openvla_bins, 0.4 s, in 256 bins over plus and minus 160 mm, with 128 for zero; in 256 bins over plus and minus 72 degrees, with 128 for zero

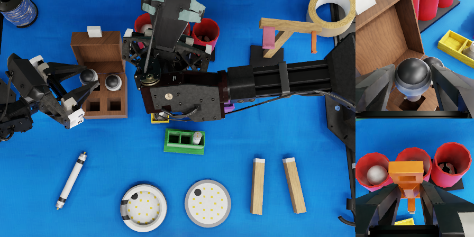R -10 -162 614, 11 -62 78, 98 20 1, 17. L -191 -89 670, 71 -49 50, 63 76 -14, 35. Camera 757, 4 -17 -98

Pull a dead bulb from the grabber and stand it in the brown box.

128 128 128 128 128 128 0 127 129 135 129 125 129 0
